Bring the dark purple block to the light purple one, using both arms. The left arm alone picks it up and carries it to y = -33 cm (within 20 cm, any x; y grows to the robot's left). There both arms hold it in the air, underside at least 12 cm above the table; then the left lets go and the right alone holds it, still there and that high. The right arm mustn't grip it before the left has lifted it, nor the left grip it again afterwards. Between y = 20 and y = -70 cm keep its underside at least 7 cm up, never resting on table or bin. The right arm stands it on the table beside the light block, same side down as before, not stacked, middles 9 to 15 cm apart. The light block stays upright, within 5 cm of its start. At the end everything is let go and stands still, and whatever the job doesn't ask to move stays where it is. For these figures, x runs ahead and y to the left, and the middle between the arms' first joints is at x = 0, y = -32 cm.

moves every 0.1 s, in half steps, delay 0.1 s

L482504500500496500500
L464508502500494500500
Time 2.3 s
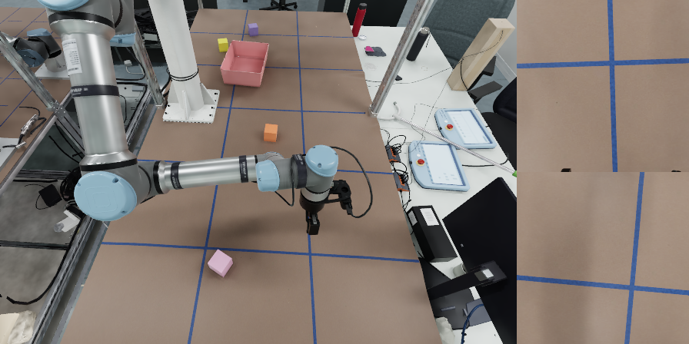C555 R542703342504600497503497400087 L542706730499600502491502400088

L430516503500488500500
L400522503500482500500
L368530504498478500500
L346536504498472500500
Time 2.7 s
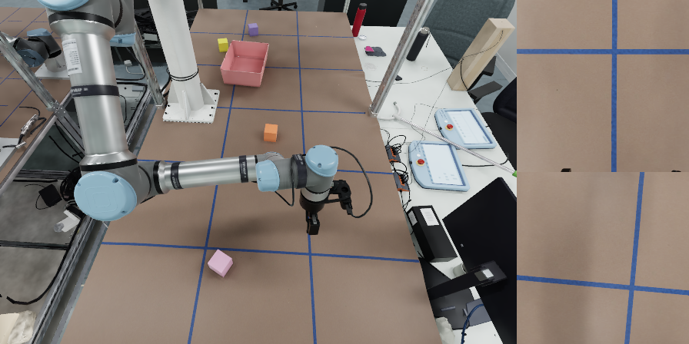C555 R542703342504600497503497400087 L533708730499600502497501400088

L332544506498470498500
L324548505498468498500
L322556505498468498500
L322562505500468498500
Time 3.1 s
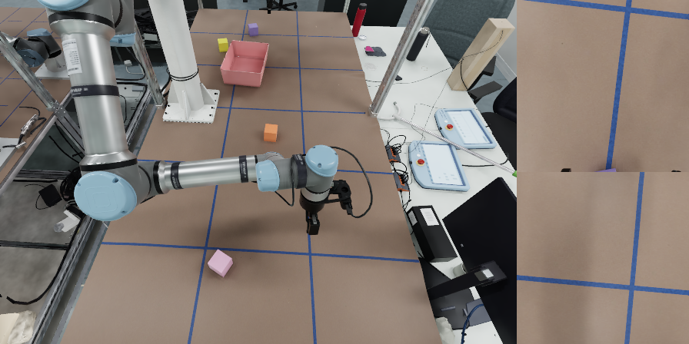C555 R542703342504600497503497400087 L513714731500600501509501400088

L340568505500470500500
L358572505500472500500
L396568503498478500500
L426564504498482500500
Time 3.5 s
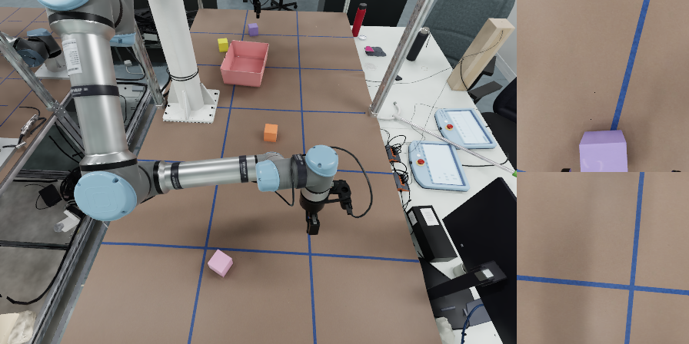C555 R542703342504600497503497400087 L495722732500600500522500402088

L454546503498488500500
L474530503500492500500
L486516501
L492508503
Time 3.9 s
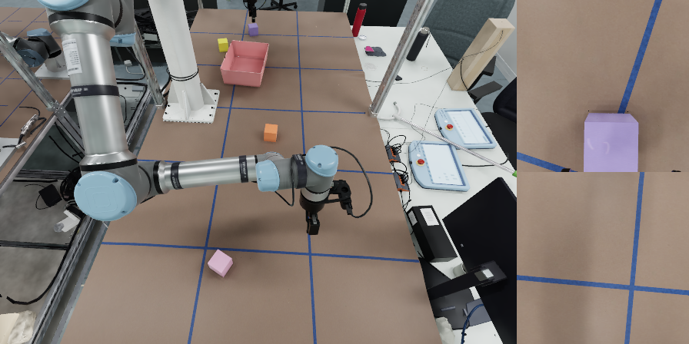C555 R542703342504600497503497400087 L490728732500600500526500404088

L496504502
hold
hold
hold
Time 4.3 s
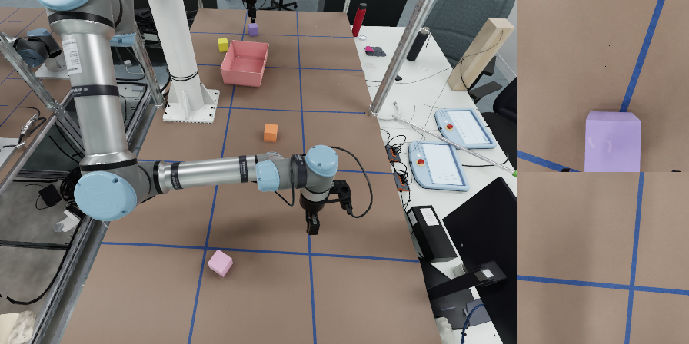C555 R542703342504600497503497400087 L489728732500600500527500404088

hold
L512516503
L525534507500502500500
L537558510
L547576511500506498500
L543580509
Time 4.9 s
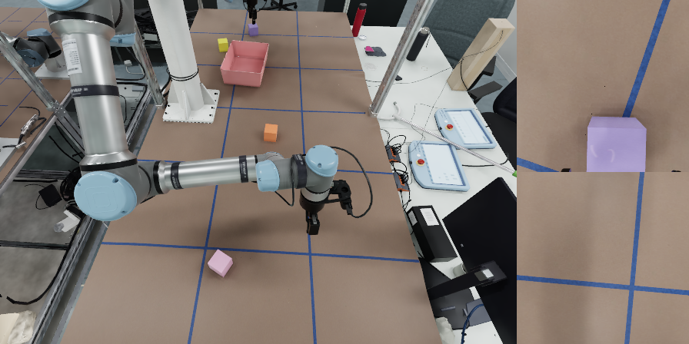C555 R542703342504600497503497400087 L492733734500600500526500404088

L535578506
L526562503
L518548500
L512530499498502500460
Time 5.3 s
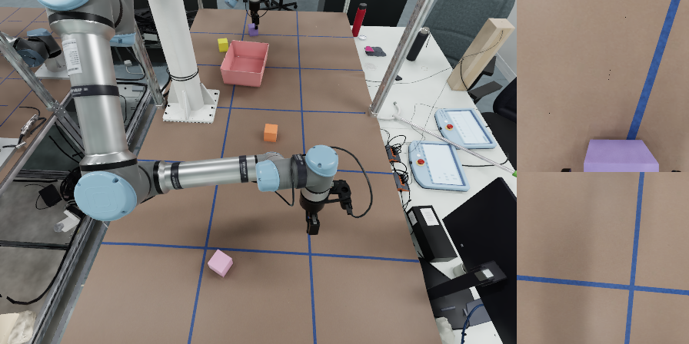C555 R542703342504600497503497400087 L495742735500600500525500403088

L508516497498502500460
L506508497500502500460
L504504496
L504502496500500500460
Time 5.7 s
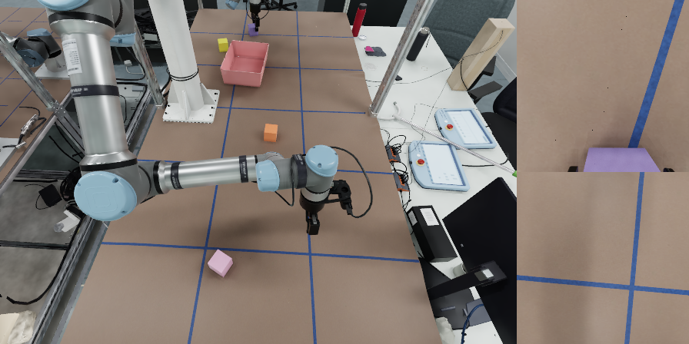C555 R542703342504600497503497400087 L496744735500600500524500403063

L504500498500500500460
L504500498500500500460
L504500498500500500460
L502500500500500500460
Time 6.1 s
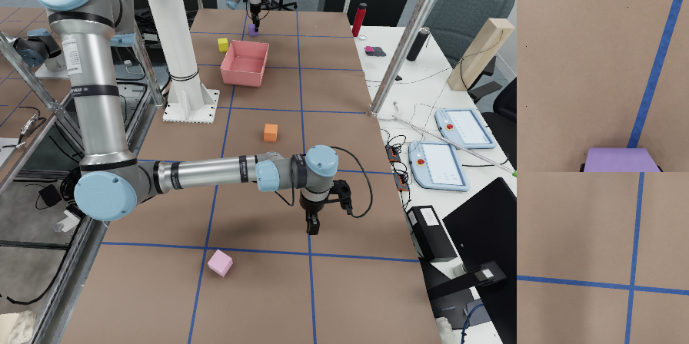C555 R542703342504600497503497400087 L496744734500600500524500403058

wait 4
L500480500
L498462500
R500498514500496498500 L500422496
R497498528500492496500 L499390492
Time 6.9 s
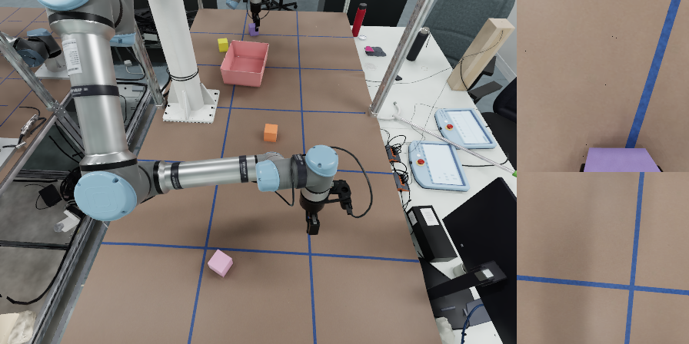C555 R542703342504600497503497400087 L497742734500600500524500403058

R496496561501484492500 L503358468500496500490
R493494585501478488500 L506336443500492500490
R492490617502470484500 L512336404500484500490
R491488640504464481500 L517342374500478500490
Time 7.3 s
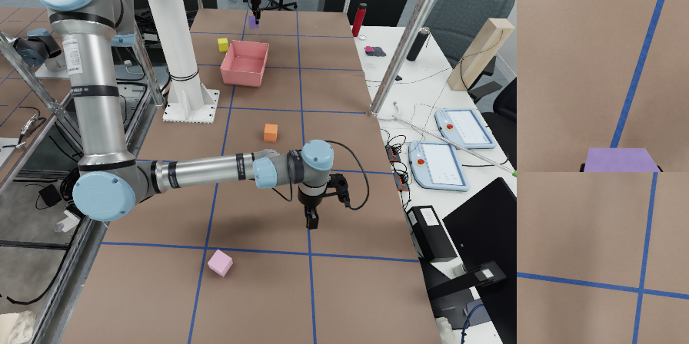C555 R541702349508600498510497401087 L498724730500600500526500403058

R489486656506460479500 L521364343500470500490
R488486666506458477500 L523384323500464500490
R486484670508458477500 L526408306500460500490
R486484672508456477500 L528428294500458500490
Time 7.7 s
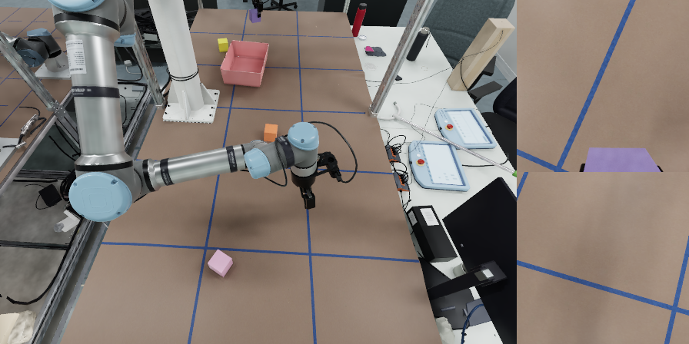C555 R540701368516599502526497404087 L501708711500600500538500408058

R484484675510456479500 L530446288500456500490
R484484675510456479500 L531458283498456500490
R484484675512456479500 L531470281498456500490
R484484675512456479500 L531478279498456500490
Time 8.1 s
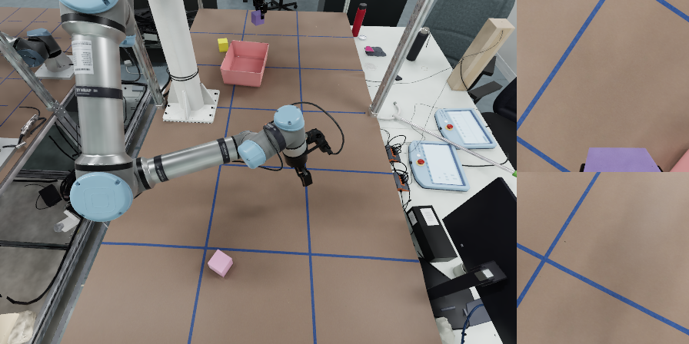C555 R539699386523597508541498409087 L504702689500600500553500415058

R484484675514456480500 L531486279500456500490
R484484675514456480500 L531490277500456500490
R485484677516456482500 L531494277500456500490
R487482676516456482500 L531496277500456500490
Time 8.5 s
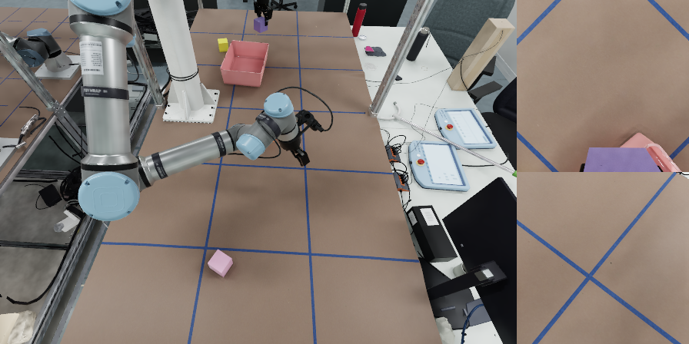C555 R537698407529594518557498418087 L509700663500600500568500426058

R487482678518456482500 L531498277500456500490
R485482679518454482500 L531498277500456500490
R485482679518454484500 L531498277500456500490
R485482677518454484500 L531500279500456500490
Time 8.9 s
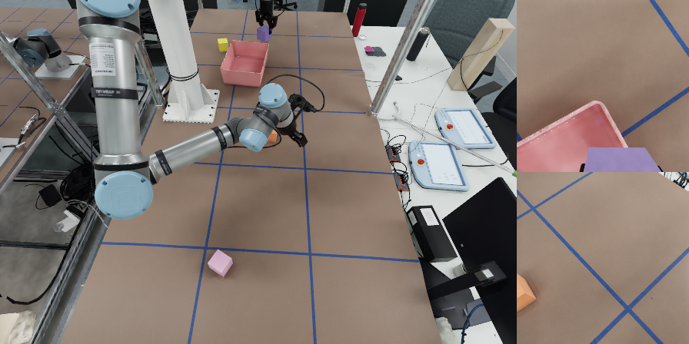C555 R535696431531590532573499431087 L514700633500600500581500442058

R485482677519456486500 L531500279500456500490
R485484677521456486500 L531500277500456500490
R484484675521456488500 L531500277500454500490
R483484677521456490500 L531500277500454500490
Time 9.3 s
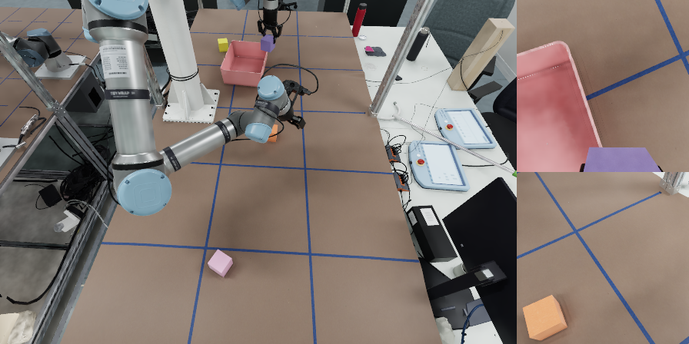C555 R534694449530585543583499444087 L517700610500600500590500456058

R483484677523456489500 L531500277500454500490
R483484677523456491500 L531500277500456500490
R483484677523454491500 L531500277500458500490
R481484675523454493500 L531500277500458500490
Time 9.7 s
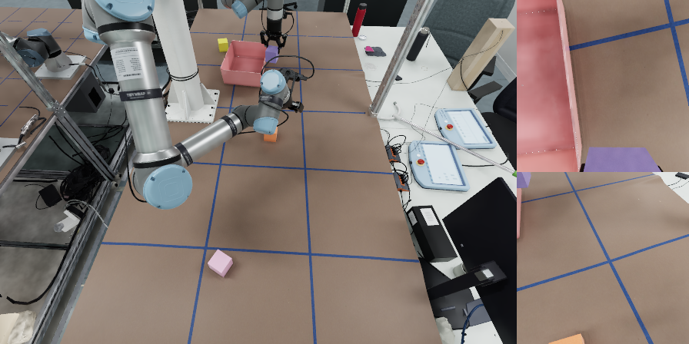C555 R532692470524580555592500460087 L522700583500600500596500474058

R481484675523454493500 L531500277500464502490
R481484675524456495500 L531500277500470502490
R481486663522458496500 L528498294500478502490
R484486651520462496500 L524498310500486500490
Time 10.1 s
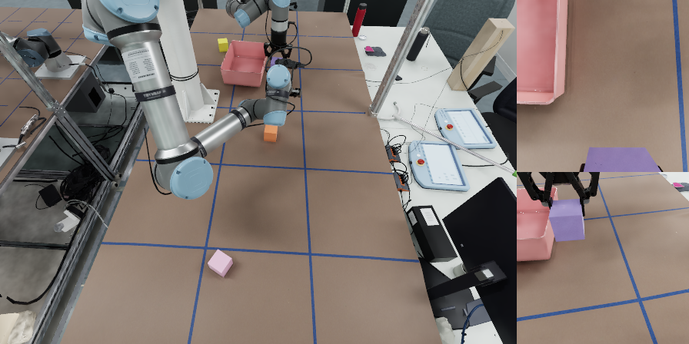C555 R530690494513572568598500480087 L526700553500600500600500490058

R487488622516470498500 L518498347500492500490
R490490596512478499500 L513500378
R493494563508486499500 L507500419
R494496539504492500500 L503500449
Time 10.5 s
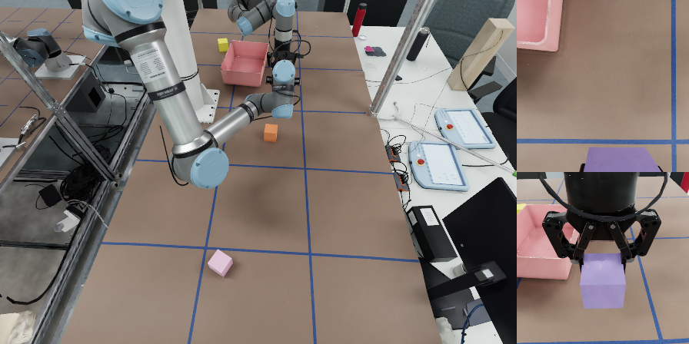C555 R529689507506568573600500491087 L529700537500600500600500494058

R496498521 L501502472
R497498510 L498502484
R499498506 L497502492
R498498504
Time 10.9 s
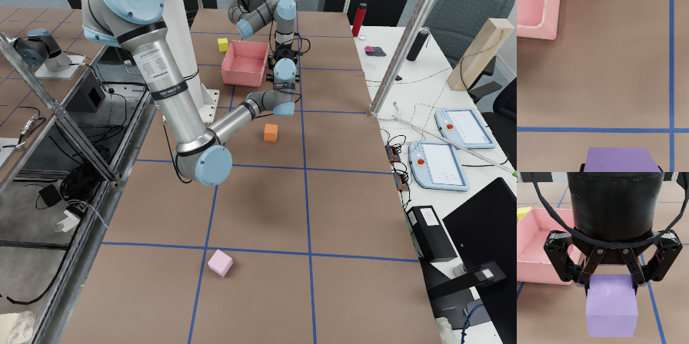C555 R528689510505567574600500494087 L529700532500600500600500494058

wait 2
L500500504
L500500504
L501500506
L500500504
hold
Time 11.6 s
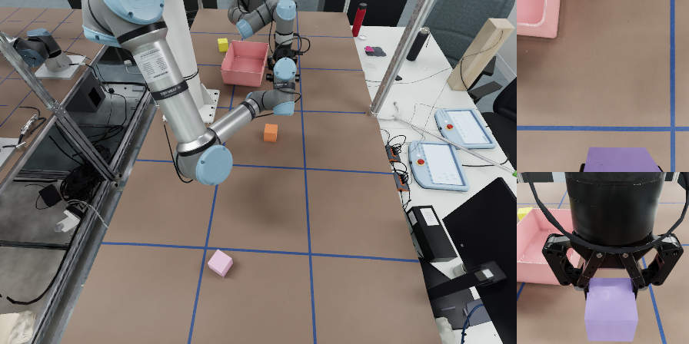C555 R528689510504567574600500494087 L529700532500600500600500494058

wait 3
R500518520
R498534540
R501556564
R501570582
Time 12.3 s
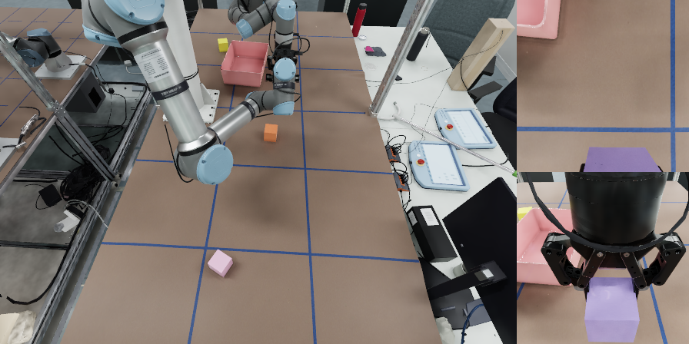C555 R528690512504567574600500494087 L529700532500600500600500494058

R503570582
R502566576
R502552558
R503540544
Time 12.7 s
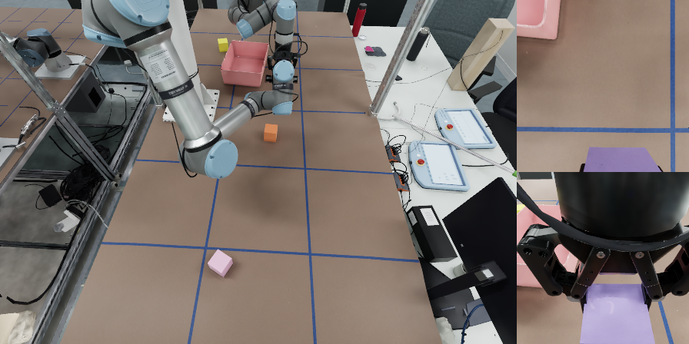C555 R528699523504567574600500494087 L529700532500600500600500494058

R503524528500500500460
R502514516500500500460
R501508508500500500460
R500504504
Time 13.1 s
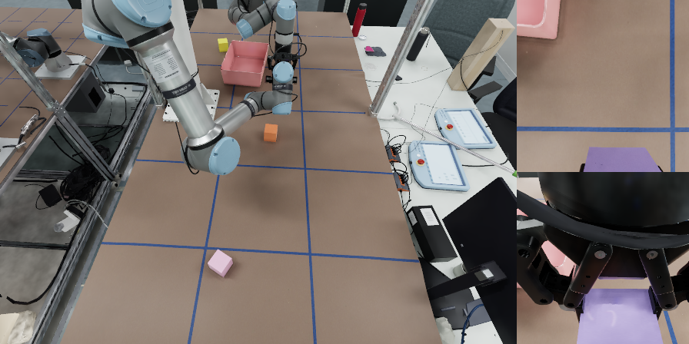C555 R528702526504567574600500494072 L529700532500600500600500494058

R500502502500500500460
R500502502500498500460
R500502502500498500460
R500502502500500500460
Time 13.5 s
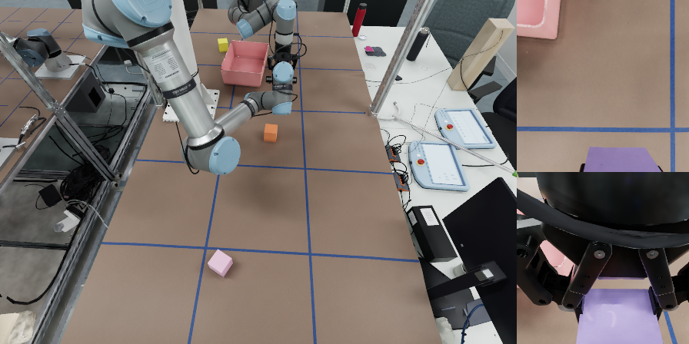C555 R528702526504567574600500494058 L529700532500600501600500494058

hold
hold
hold
L500500498500500500529
L500500498500500500529
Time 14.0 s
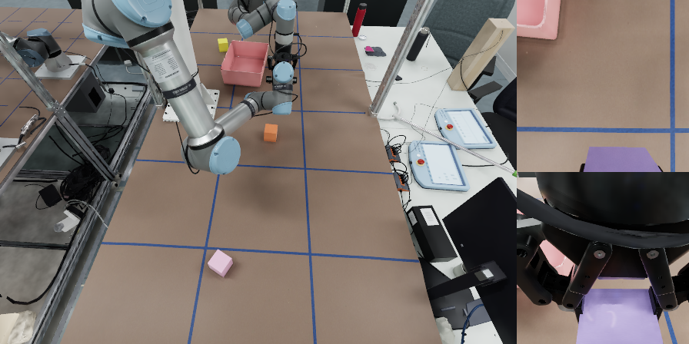C555 R528702526504567574600500494058 L529700532500600501600500494058

L500500498498500500529
L500500498498500500529
L500484502500500500528
L501470506500500500512
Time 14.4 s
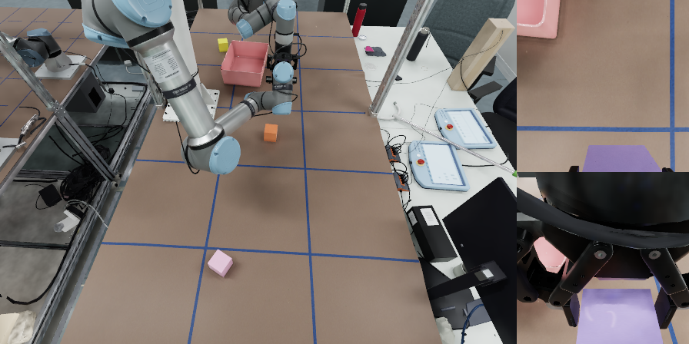C555 R528702526504567574600500494058 L529700532500600500600500494088

R494500481 L502442520
R488500463 L501416532
R478500424500502500490 L503402564
R468498391500504500490 L504396592
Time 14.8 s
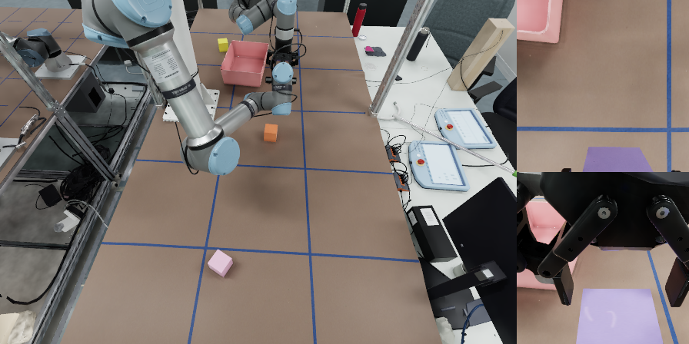C555 R527702524504567574600500494058 L529694534500600500600500494087

R458498352500518500490 L506408610
R449498324500532500490 L507424620
R447498309500550500490 L505444604
R445496301502564500490 L503460588
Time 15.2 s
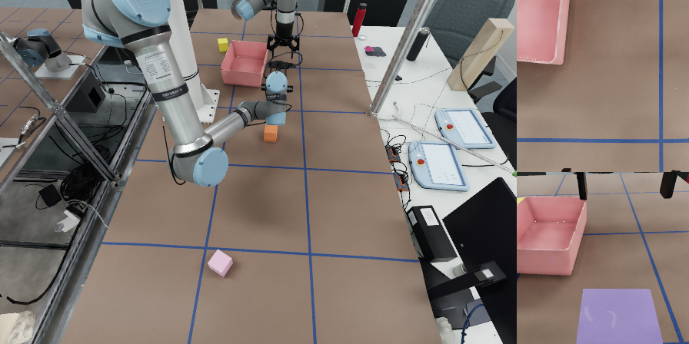C555 R522703506511567573599500485058 L530682547500600500600500494087

R443496303502574500490 L502476560
R443496303502580500490 L500486538
R445494305500582498490 L500494522
R445494305500584498490 L499498512
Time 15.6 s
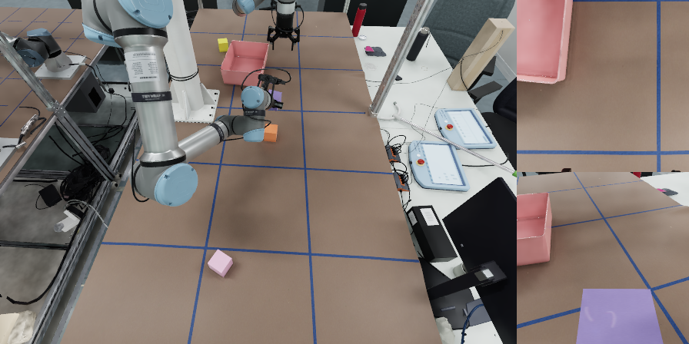C555 R515703482533567567590501455058 L530679554500600500600500494087

R445494305500584498490 L499500508
R445494305500584500490 L501500506
R445492305500584500490 L500500504
R445492305500584500490
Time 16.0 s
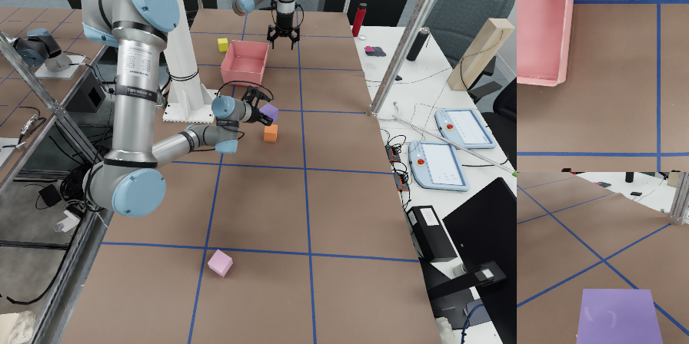C555 R509703462551567553572500430058 L530679554500600500600500494087

R445492305500584498490
R445494303500584498490
R445494305500584498490
R445494307500582498490
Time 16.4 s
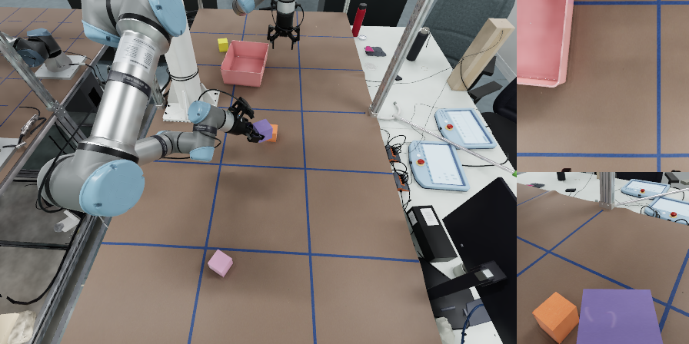C555 R502703435568568529538501408058 L530679555500600500600500494087

R446494315500578498490
R449496322500576498490
R452498330500572498490
R452500336500570498490
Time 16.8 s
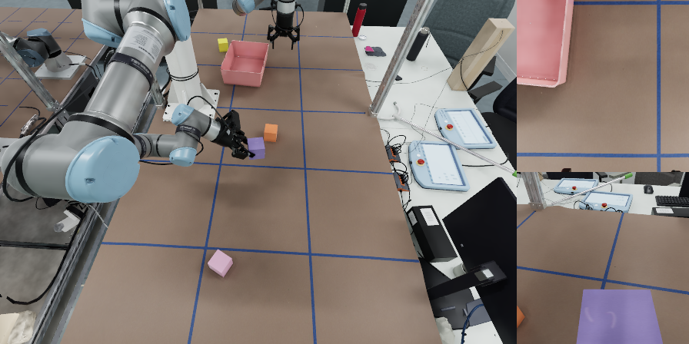C555 R496703415573568508510501400058 L530679555500600500600500494087

R452504336498570498490
R450508334498570498490
R447514327498574498490
R446520319498578498490
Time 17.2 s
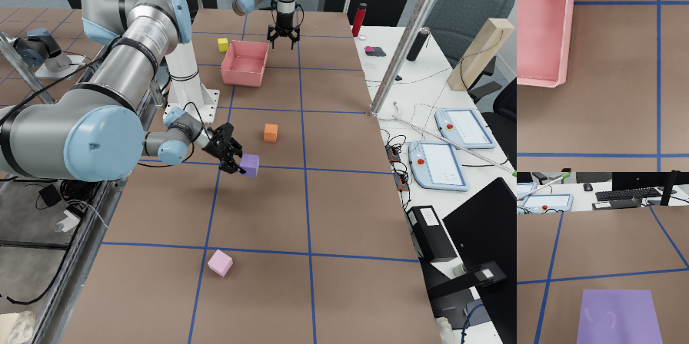C555 R490704396572568486480500402058 L530679555500600500600500494087

R444530313498580498490
R441540309498584498490
R439562309500578498490
R439582307498574498490
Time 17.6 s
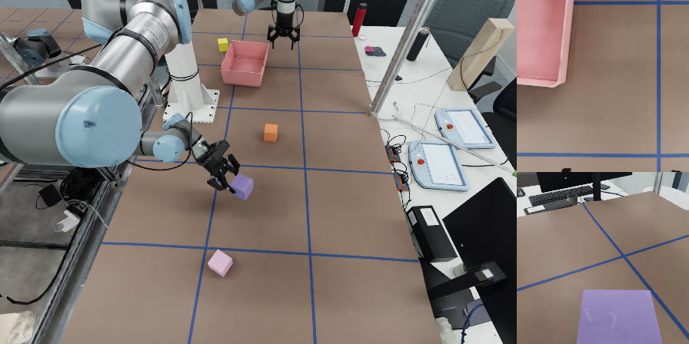C555 R483708374564568463449500414058 L531679555500600500600500494087

R448602337500558498490
R457618366500544498490
R470608409500528500490
R482596442500516500490
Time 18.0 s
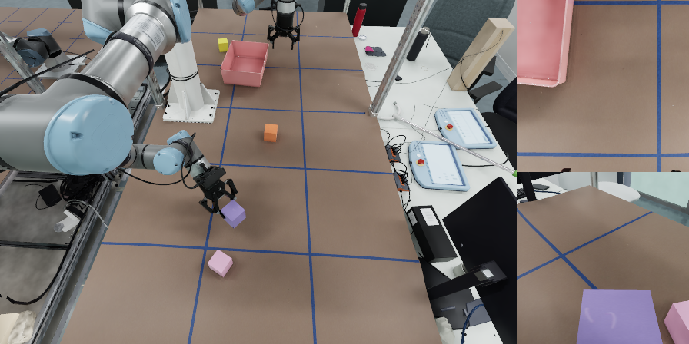C555 R477719354552567448429500430058 L531679555500600500600500494087

R488566467500508500490
R494542483
R497524492
R498512496
